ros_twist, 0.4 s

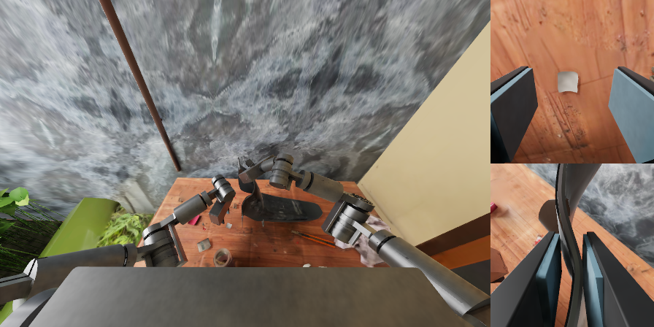R 552 -11 283, 55 39 -74, 64 -76 7, 13. L 431 112 82, 2 3 -100, 94 -34 1, 50. Base. Camera 69 1 759, 76 0 -65, 0 -100 0

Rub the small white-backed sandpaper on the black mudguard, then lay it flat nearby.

right_twist: {linear: {x: 0.000, y: 0.000, z: 0.000}, angular: {x: 0.00, y: 0.00, z: 0.00}}
right_gripper: {position: 0.000}
left_twist: {linear: {x: -0.012, y: -0.016, z: -0.119}, angular: {x: 0.00, y: 0.03, z: -0.03}}
left_gripper: {position: 0.048}
cmd_vel: {linear: {x: 0.000, y: 0.000}, angular: {z: -0.002}}
